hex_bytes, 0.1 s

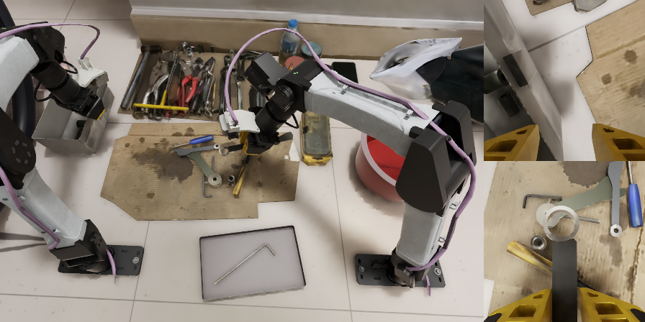R -3 589 347, -51 86 -10, -24 -3 97, 19. L -420 594 456, 5 100 8, 91 -1 -41, 37. Camera 722, -2 89 46, 100 2 0

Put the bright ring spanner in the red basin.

7BB7E87B27EB7FD814FFF80884C7FA7EF80184A9D3
